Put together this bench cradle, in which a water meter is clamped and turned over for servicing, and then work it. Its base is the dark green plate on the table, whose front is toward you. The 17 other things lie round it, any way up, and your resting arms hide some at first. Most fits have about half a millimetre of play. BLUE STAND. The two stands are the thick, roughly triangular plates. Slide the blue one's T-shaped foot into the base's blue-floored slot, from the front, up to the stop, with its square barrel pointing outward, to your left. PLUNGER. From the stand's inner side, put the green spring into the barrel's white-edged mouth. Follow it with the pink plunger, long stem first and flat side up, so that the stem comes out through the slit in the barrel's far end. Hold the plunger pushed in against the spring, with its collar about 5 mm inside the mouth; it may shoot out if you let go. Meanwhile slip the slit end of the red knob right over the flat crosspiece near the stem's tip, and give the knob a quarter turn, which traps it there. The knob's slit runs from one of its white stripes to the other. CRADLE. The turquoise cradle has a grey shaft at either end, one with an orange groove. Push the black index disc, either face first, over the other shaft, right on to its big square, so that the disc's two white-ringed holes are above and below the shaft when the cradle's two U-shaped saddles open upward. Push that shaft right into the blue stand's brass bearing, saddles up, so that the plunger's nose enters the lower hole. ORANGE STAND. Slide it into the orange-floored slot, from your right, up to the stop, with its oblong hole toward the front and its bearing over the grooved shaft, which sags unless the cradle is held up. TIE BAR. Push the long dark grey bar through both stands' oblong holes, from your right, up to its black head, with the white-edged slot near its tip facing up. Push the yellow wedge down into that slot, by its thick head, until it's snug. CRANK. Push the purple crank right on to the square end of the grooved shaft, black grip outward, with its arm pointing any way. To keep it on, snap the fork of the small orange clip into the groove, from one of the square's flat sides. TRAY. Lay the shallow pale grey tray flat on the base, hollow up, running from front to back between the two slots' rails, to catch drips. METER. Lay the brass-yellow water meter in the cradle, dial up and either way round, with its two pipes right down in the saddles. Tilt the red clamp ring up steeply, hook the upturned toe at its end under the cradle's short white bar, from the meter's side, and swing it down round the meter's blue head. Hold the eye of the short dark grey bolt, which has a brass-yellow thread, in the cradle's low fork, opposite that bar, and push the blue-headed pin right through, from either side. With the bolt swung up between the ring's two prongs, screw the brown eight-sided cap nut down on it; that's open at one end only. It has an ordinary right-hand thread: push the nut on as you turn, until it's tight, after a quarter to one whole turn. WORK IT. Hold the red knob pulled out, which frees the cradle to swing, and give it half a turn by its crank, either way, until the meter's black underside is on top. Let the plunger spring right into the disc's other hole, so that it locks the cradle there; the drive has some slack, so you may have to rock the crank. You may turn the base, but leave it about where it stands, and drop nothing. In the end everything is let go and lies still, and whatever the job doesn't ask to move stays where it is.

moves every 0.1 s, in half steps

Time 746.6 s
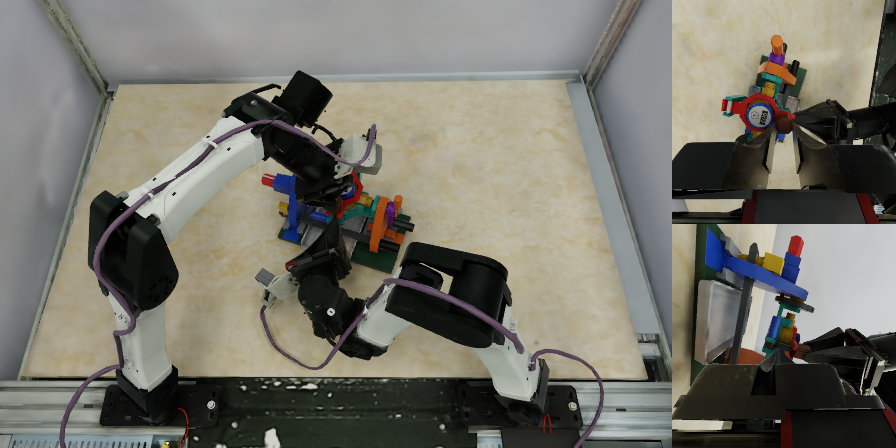C561 R489709367482512598468406506000 L495698372558581498495501400025

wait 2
R507502474499502498500
R515504449497504497500
R522484436492500497500
R528464427487492494500
